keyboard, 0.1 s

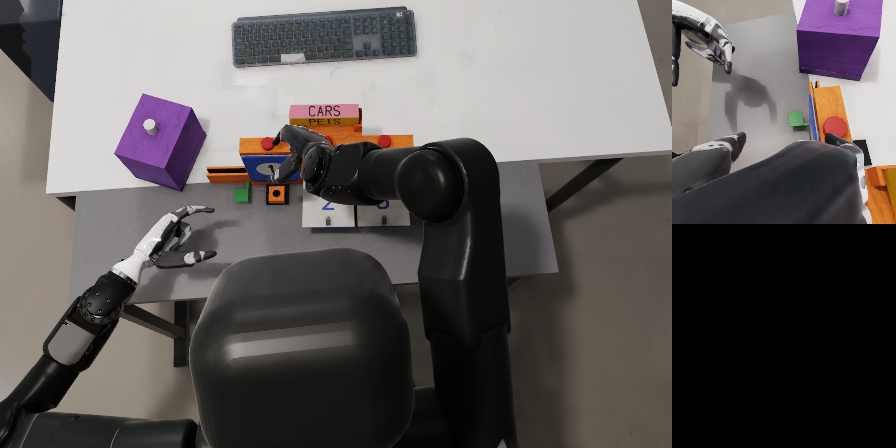R -126 938 419, -70 71 -6, 4 13 99, 67, tips -22 76 170, -24 156 176, -27 102 120, -46 104 116, -64 103 111. L -239 980 299, 99 14 9, -9 0 100, 70, tips -7 76 167, -7 159 176, 7 100 122, 26 105 118, 44 108 116. Camera 1146, -2 95 31, 100 2 0

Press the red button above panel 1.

R> a4 f5 z6 L> z5
